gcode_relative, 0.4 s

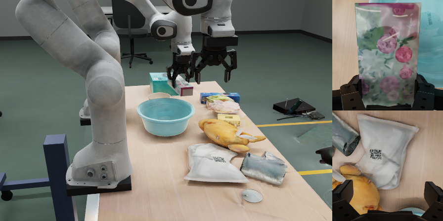R 335 -248 336, 2 2 -100, -100 2 -2, 85. L 324 188 175, 1 1 -100, -99 -16 -1, 51. Camera 36 -1167 658, 15 90 -41, 99 -16 1

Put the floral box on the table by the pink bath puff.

T2 G91 G1 X32.2 Y44.7 Z-13.4 A0.0 B0.1 C1.5 S10.9
